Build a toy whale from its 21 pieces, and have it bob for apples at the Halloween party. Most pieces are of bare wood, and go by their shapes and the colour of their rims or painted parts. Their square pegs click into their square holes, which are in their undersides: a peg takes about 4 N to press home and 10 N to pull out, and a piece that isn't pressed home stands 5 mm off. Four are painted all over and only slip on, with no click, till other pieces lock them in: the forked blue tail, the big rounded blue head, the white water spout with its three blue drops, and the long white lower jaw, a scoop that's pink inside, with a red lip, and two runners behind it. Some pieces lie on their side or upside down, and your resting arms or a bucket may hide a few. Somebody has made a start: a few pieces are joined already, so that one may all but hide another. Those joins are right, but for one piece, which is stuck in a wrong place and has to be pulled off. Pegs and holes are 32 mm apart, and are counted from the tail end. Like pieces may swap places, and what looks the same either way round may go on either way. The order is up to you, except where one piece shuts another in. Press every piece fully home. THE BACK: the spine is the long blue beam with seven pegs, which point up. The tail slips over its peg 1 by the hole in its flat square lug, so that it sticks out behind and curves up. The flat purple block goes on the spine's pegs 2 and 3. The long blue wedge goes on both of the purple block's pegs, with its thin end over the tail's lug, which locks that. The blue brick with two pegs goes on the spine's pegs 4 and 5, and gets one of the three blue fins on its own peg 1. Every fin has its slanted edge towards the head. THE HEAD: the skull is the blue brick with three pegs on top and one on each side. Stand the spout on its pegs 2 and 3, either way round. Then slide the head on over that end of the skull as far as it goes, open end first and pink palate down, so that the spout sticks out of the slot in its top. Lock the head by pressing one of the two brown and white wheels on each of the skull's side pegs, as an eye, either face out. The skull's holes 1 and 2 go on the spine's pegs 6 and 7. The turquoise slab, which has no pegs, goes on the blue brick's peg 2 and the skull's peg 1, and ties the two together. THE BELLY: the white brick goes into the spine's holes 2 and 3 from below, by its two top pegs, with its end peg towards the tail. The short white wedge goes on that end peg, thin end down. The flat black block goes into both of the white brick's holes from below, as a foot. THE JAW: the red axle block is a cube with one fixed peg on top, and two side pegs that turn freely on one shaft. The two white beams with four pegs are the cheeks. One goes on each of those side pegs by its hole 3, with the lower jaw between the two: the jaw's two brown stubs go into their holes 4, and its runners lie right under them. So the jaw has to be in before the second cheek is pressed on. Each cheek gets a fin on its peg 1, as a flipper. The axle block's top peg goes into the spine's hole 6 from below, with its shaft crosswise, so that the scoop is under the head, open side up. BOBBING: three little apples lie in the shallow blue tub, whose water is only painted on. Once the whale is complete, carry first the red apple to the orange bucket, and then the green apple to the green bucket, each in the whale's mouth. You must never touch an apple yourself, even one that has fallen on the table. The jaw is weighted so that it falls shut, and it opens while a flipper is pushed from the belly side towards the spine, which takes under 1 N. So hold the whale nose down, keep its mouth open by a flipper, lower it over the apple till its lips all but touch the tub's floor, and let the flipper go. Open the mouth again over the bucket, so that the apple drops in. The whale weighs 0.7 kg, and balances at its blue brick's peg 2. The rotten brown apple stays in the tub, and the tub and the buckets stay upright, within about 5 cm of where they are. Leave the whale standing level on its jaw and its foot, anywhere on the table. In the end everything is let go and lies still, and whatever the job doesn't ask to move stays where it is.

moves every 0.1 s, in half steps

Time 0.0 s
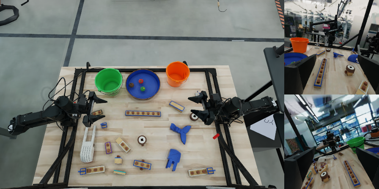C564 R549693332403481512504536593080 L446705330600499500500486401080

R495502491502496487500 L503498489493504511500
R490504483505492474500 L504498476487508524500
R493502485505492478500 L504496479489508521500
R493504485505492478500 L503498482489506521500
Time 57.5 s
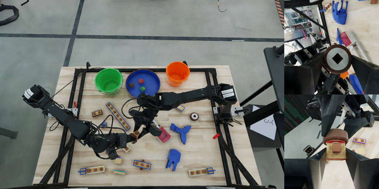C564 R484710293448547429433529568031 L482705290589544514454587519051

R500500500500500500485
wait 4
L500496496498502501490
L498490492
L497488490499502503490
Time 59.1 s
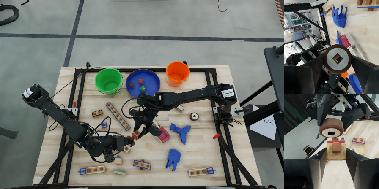C564 R483710293447547429433529569031 L479702287588545512453586519051

L491498493
L493498497
L493498497
L493498497
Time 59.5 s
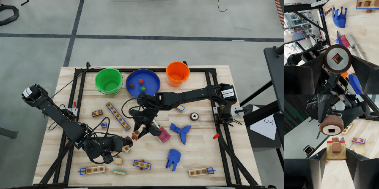C564 R483710293447547429433529568031 L478702286588545512453586519051

L493498492
L491500493
L494498494
hold
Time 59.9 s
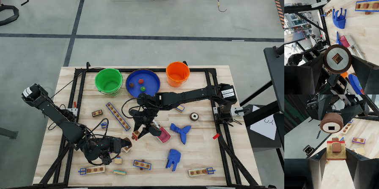C564 R483710293447547429433529568031 L477702285588545512453586519051

hold
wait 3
L497506499498500504490
L490518499493504509490
L480540498486508515490
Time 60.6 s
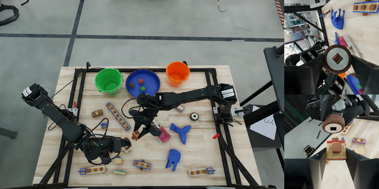C564 R483710293448547429433529568031 L475704285587549510450585517051

L468562498479510524490
L454578497473512533490
L438588498468510540490
L422594498464508545490
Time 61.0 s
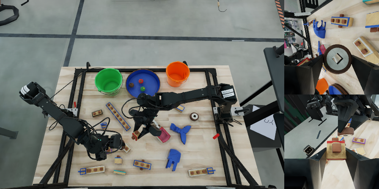C564 R483710293448547429433529568031 L465719285573568493432573504051

L410594498461504551490
L400590497459502555490
L394580498460498557490
L391570498462494558490
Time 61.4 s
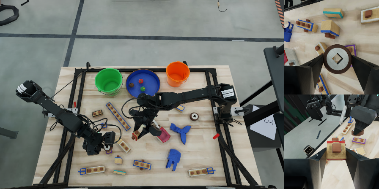C564 R483710293448547429433529568031 L445735285544586473410541486051

L394558498466492556490
L404542495469492549490
L420530495475492541490
L440522497482494532490
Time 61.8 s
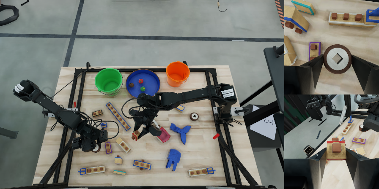C564 R483710293448547429433529568031 L428743285519588457404508474051

L464514498488496519490
L484504500495498508490
L496500500
hold
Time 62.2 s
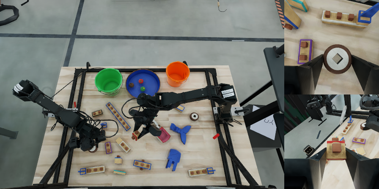C564 R483710293448547429433529568031 L425744285514588454404501472051

hold
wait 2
L500512500
L502532499
L500538500
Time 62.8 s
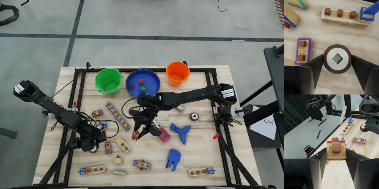C564 R483710293448547429433529568031 L425748285514588454404501472051

L498520501
L498506501
hold
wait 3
L498512501
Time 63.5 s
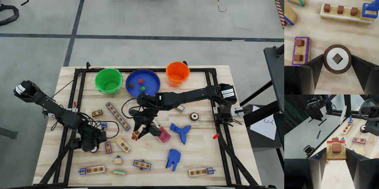C564 R483710293448547429433529568031 L425750285514588454404501472051

L500522500503502501490
L500522500
L500516500
L500512500
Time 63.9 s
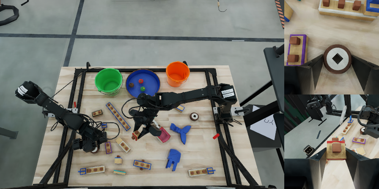C564 R483710293448547429433529568031 L425753285514588455404501473051

L500508500
L500504500500500500520
L501502502500500500520
L501500502500500500515
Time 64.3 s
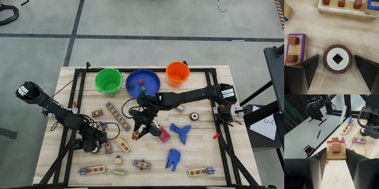C564 R483710293448547429433529568031 L425754285514588455404501473068

hold
hold
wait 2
L499492505
L496482509
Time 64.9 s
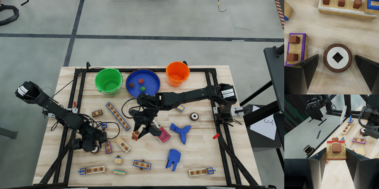C564 R483710293448547429433529568031 L424753285514588455404501473069

L496476512
L498476513
L497476514
L497476514
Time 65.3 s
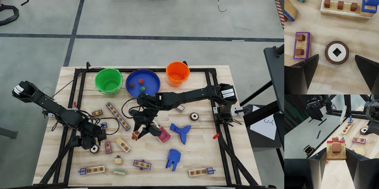C564 R483710293448547429433529568031 L424748288513588455404501473069

L498454508500500500496
L498436504
L500454500
L500484500
